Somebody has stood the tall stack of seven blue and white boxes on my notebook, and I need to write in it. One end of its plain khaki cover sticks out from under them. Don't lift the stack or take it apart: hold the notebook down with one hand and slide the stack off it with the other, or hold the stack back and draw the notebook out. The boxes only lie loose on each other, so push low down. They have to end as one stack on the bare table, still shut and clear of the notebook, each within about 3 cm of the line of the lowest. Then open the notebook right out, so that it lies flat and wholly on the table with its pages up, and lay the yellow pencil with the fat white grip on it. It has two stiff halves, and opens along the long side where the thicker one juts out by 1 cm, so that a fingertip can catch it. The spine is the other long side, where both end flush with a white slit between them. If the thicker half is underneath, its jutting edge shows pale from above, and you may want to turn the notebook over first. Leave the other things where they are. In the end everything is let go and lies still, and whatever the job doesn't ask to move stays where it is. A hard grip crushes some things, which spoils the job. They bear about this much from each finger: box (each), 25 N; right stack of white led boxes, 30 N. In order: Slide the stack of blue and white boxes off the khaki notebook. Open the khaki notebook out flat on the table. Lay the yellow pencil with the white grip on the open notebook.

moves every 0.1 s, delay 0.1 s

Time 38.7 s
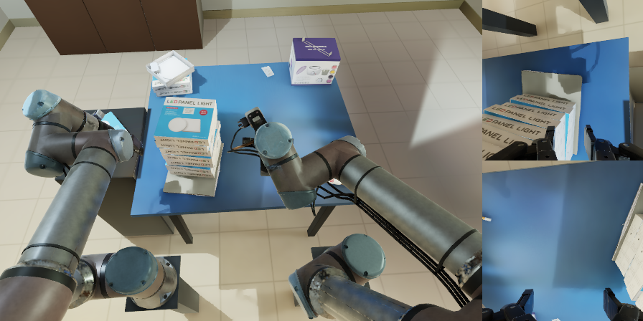C558 R517681378503582557400501504076 L414689374538590518408538507036

R478512497501500500500 L502514499497502496500
R478511498 L502514499497502496500
R478510498502501500500 L502514499497502496500
R478511498 L502514499498502497489
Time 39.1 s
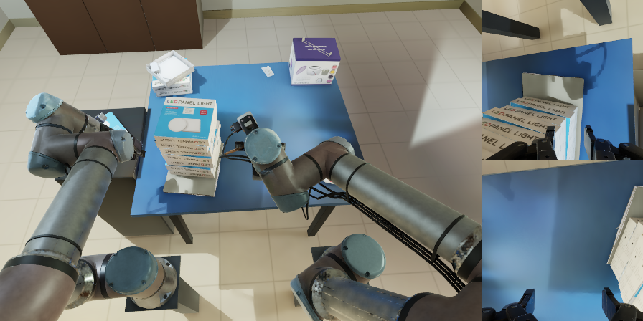C558 R513684377503582558400501505076 L415692374541590516409540507036

R478511498 L502514499498501497489
R478511498 L502514500498501497489
R478511498 L502514500498501497490
R478511498 L502514500498501497494
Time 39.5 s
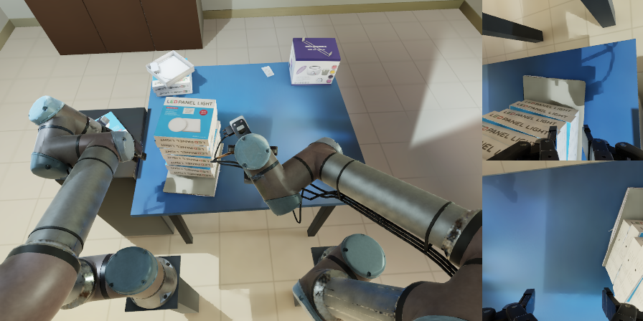C558 R508687376504581558400501505076 L415696374544589514410543508028

R477511498501501500500 L502514499497502497500
R477511498 L502514499497502497500
R477511498 L502514499497502497500
R478511498502501500500 L502514499497502497493
